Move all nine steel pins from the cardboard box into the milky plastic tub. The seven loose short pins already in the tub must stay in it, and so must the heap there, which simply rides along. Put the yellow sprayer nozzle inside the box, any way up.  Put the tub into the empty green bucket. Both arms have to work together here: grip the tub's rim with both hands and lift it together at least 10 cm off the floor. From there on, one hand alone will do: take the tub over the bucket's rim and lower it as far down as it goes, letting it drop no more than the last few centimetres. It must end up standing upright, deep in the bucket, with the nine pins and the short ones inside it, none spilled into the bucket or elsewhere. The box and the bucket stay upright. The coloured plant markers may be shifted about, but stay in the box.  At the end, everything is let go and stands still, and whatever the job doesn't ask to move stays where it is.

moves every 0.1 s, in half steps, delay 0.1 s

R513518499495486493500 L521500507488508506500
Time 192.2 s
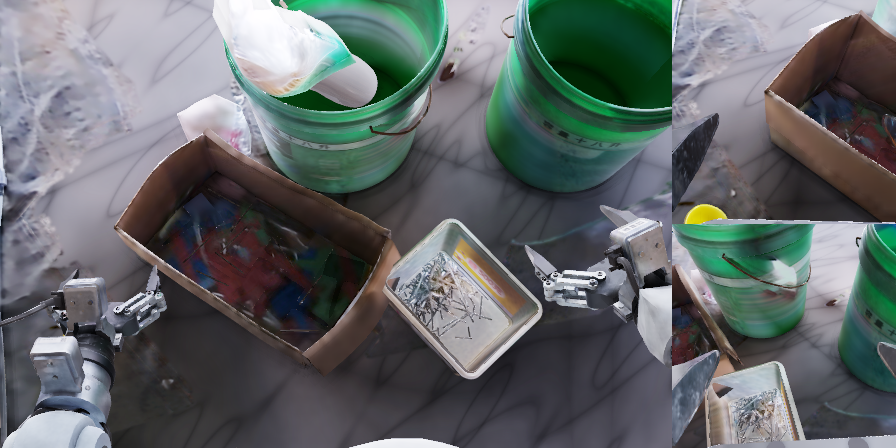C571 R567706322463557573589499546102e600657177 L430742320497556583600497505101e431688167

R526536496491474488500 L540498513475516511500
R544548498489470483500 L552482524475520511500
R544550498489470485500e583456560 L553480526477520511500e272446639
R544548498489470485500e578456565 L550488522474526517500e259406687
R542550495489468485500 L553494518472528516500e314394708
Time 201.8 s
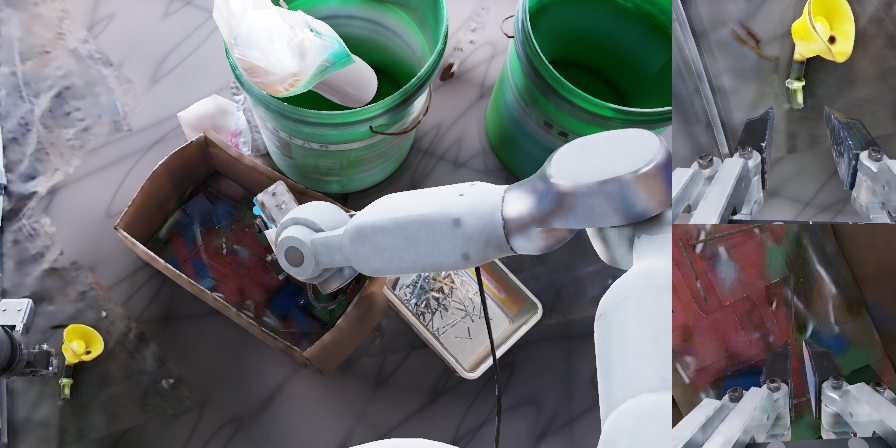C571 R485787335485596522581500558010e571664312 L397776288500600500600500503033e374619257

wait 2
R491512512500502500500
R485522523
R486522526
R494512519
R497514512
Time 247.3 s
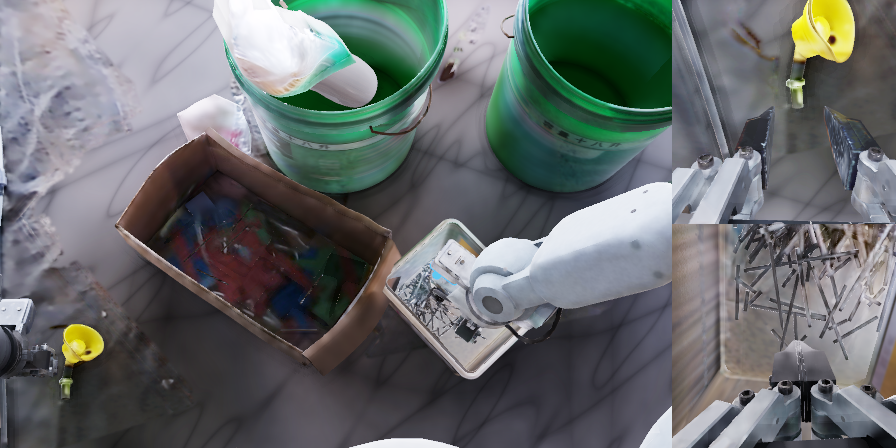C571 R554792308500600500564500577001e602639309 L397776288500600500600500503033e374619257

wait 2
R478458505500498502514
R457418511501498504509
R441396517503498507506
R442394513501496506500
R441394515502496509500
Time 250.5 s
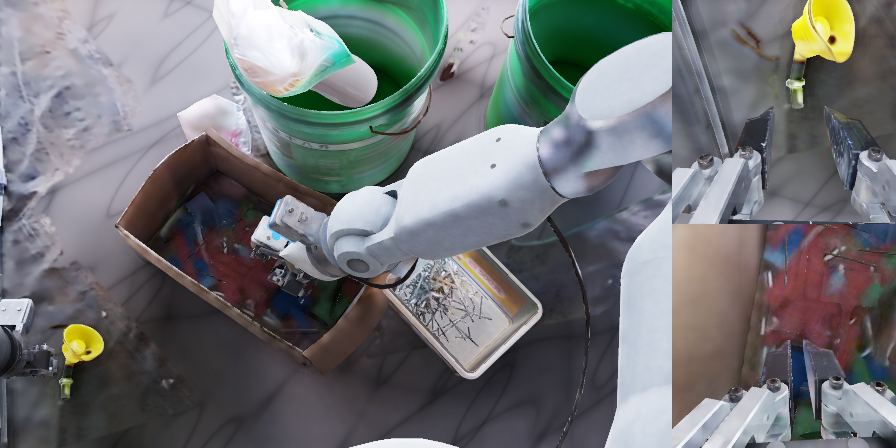C571 R478774324456590506536511593010e572640322 L397776288500600500600500503033e374619257

R446546510503498507500e466556488
R468534507e480544489
R474528508502500502500
R471526510503498503500
R472524506
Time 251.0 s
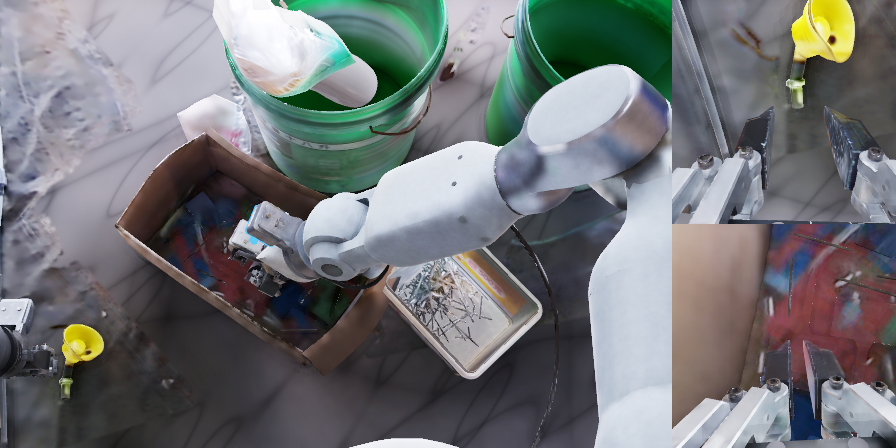C571 R469782326453588507534511593010e565648320 L397776288500600500600500503033e374619257

R480520506502498502500
R483516504e494524488
R487514505e500524490
R487512501500500502500
R489510504
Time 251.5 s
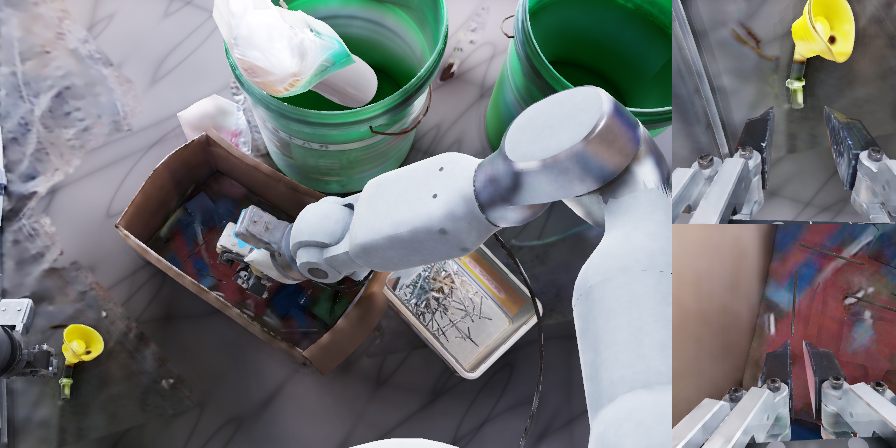C571 R463787327451587507532510594010e561654318 L397776288500600500600500503033e374619257

R491510502
R489508502502500502500
R489506502
R496506501
Re505508495
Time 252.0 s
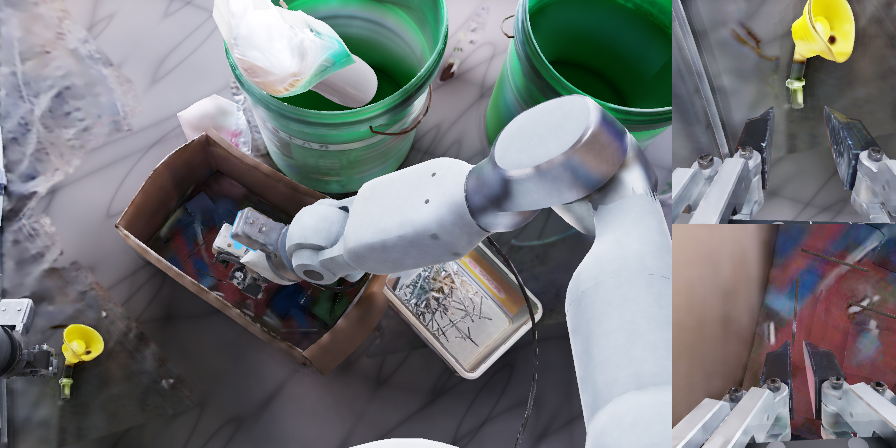C571 R461789327450586508532510594010e560656317 L397776288500600500600500503033e374619257

hold
hold
R507502504
R507502504
R504500501
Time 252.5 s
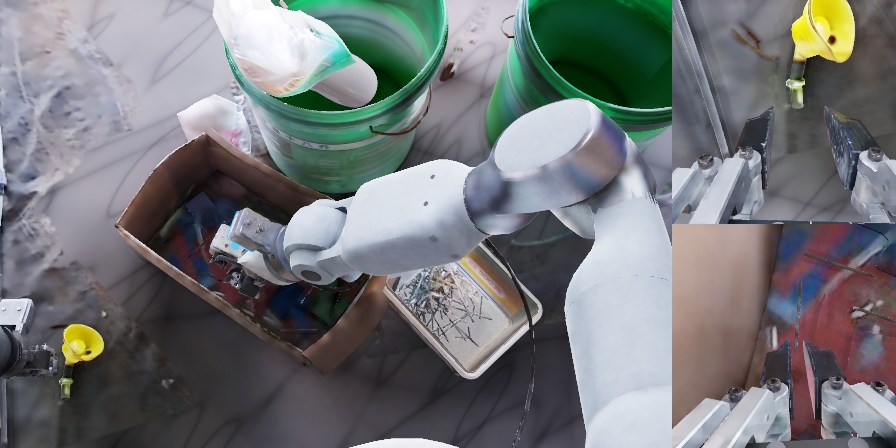C571 R460789327450586507531510594010e560657317 L397776288500600500600500503033e374619257

hold
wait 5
R484508507
R471514512
R462512512
R476506507
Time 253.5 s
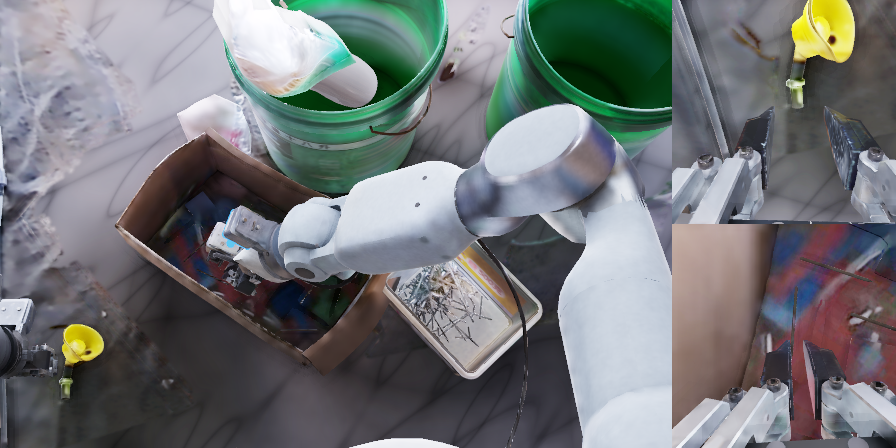C571 R457791329450586508532510594010e557659316 L397776288500600500600500503033e374619257

R487512505e494522488
R487516501e497526485
R486516499
R485512501
R488506499
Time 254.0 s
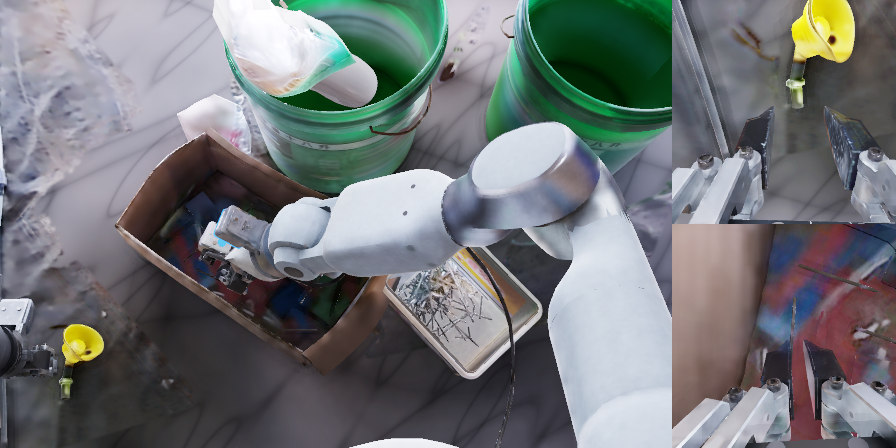C571 R455794330450586508532510594010e555663314 L397776288500600500600500503033e374619257

R488506499
R486508499e496518489
R488504499e501518488
R492506498
R496508501
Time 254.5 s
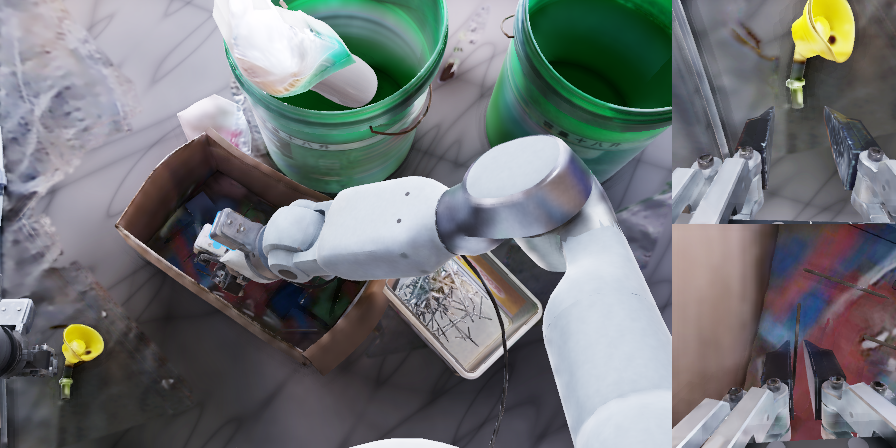C571 R453796330450586508532510594010e554666312 L397776288500600500600500503033e374619257

R496506501
R494502499
R494502499
R494502499
R494502499
R494502499
R494502499
R494502499
R494502499
R494502499
R494502499
R494502499
R494502499
R494504499
R494506499
R494506499
R494504499
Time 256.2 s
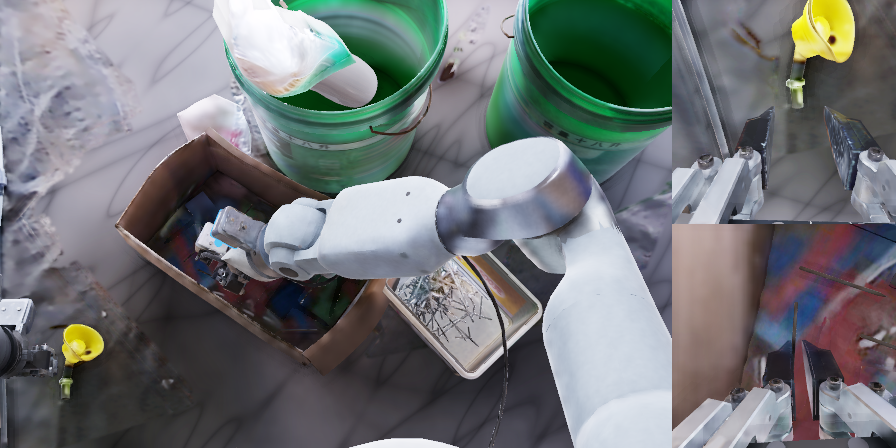C571 R453796330450586507532511594008e554667312 L397776288500600500600500503033e374619257

R495504497
R495504497
R495504497
R495504497
R495504497
R495504497
R495504497
R495504497
R495504497
R495504497
R495504497
R495506497502498500492
R495506497502498500491
R493506494
R494504492
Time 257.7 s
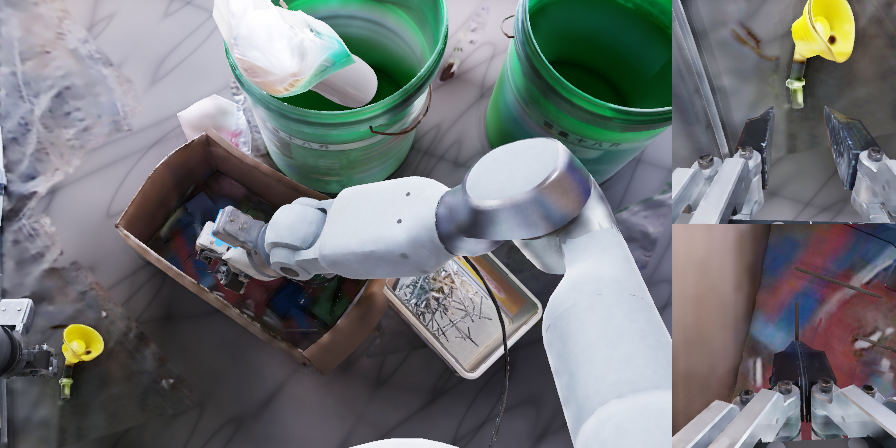C571 R454796331450586508532510594002e555666312 L397776288500600500600500503033e374619257

R530474486498498498500
R568446479499498496500
R590426483499500494499e611452515
R584422480497498495499e609452506
R572418473496498499499
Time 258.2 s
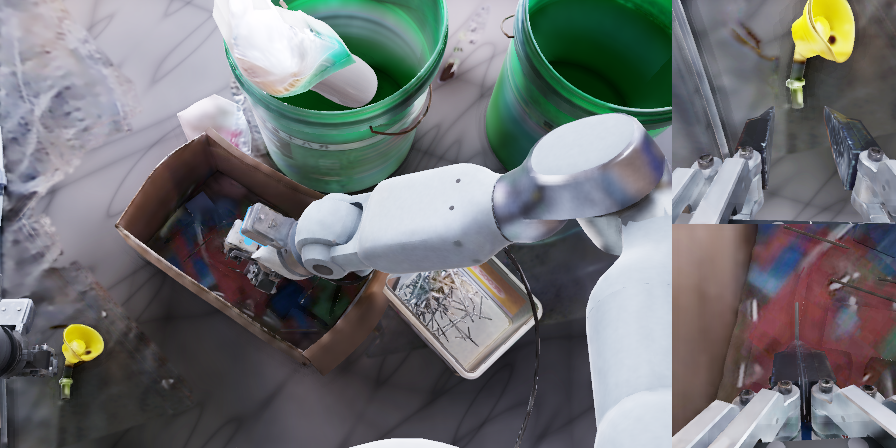C571 R469787328454588507532509594002e570659314 L397776288500600500600500503033e374619257

R576418480498498498499
R581420479499498496499
R583422478499498496499
R546454486
R510484494
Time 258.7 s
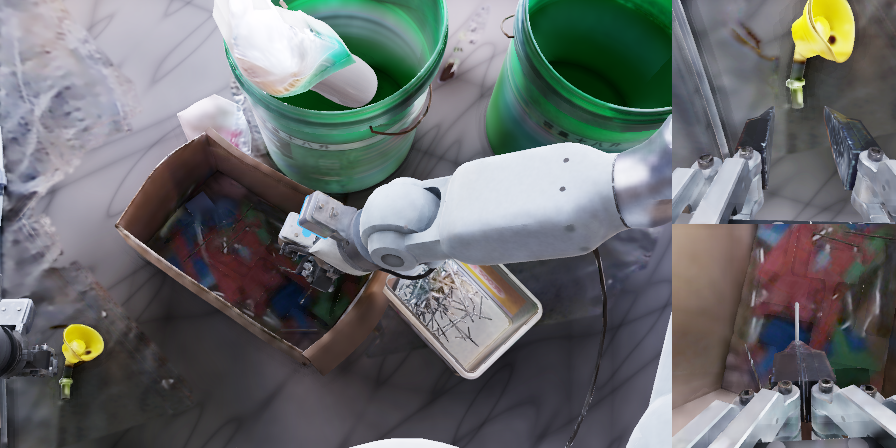C571 R489769324457590506532509594002e592645313 L397776288500600500600500503033e374619257

R497498495
hold
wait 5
R535470491498500498499
R569440483499500496499
R591426486499500494499
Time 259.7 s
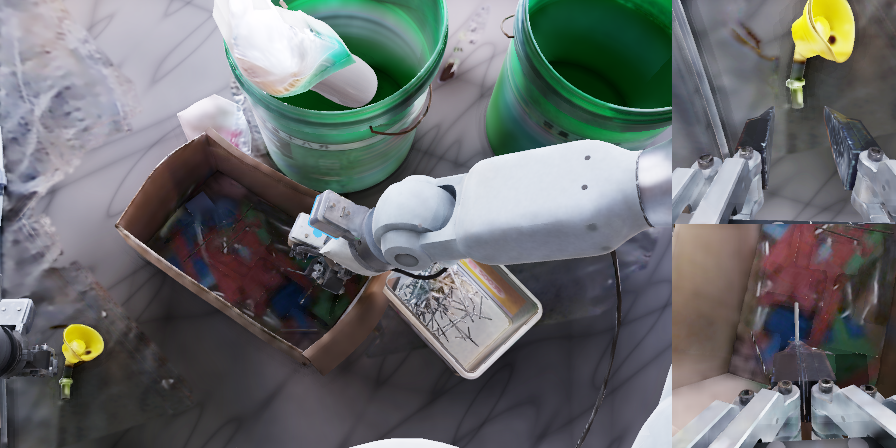C571 R495764322458591505531509595002e598640311 L397776288500600500600500503033e374619257

R588426481499498494499
R577442485499500494499
R567458484498500491499
R565466486498500491499e534448475
R542476495e517454489
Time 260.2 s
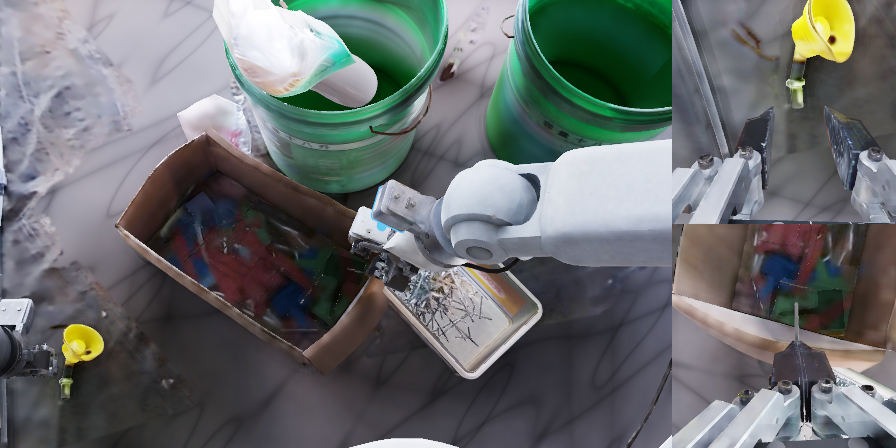C571 R515750318464593504531508595002e614627301 L397776288500600500600500503033e374619257

R549492493498500491499
R565502486495498485499
R575504486496498483499
R549502493498500489499
R534526493499502494499e489482514
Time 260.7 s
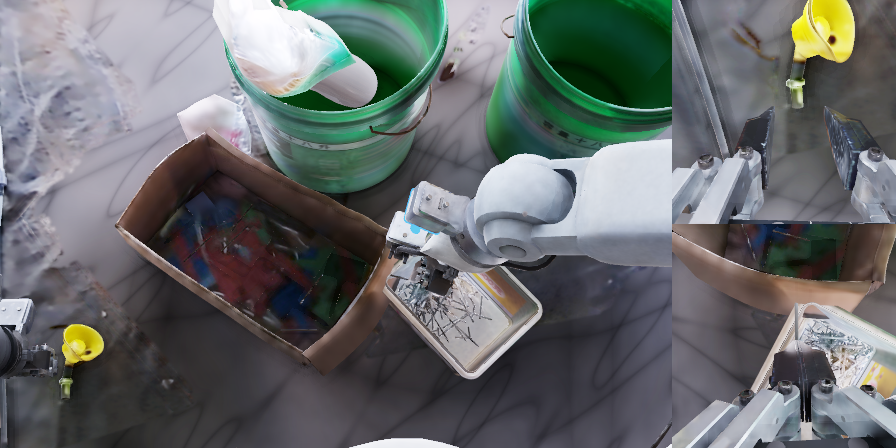C571 R529748315474597501530507595002e618620298 L397776288500600500600500503032e374619257

R535550490499500494499e476490525
R546566488498498489499
R532546495499500494499
R524548495
R523562497500500498499e471516526
